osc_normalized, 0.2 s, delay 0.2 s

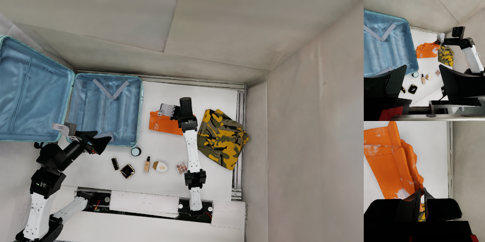R 553 -161 130, 39 46 -80, 92 -18 34, 9. L 360 162 370, 79 -44 -42, -22 -85 47, 95. Camera 321 -192 1170, 16 1 -99, 9 -100 1

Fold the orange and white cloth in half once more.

[0.023, -0.003, -0.027, 0.003, -0.003, -0.001, 1.00, 0.000, 0.000, 0.000, 0.000, 0.000, 0.000, -1.00]
